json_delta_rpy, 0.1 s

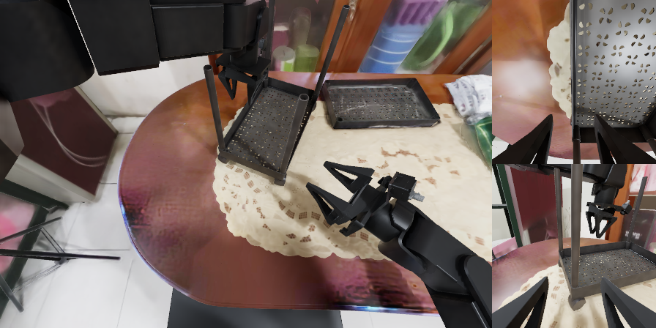R 395 -107 136, 66 75 0, 75 -66 -1, 55. L 621 39 112, -14 6 -99, -42 -91 1, 44. Base. Camera 220 25 487, 50 1 -87, 1 -100 -1

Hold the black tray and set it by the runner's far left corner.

{"right": {"position": {"x": 0.7, "y": 1.3, "z": -0.6}, "grip": 0.56}, "left": {"position": {"x": 1.0, "y": 0.1, "z": -0.1}, "rotation": {"roll": 0.0, "pitch": -0.2, "yaw": 0.1}}}
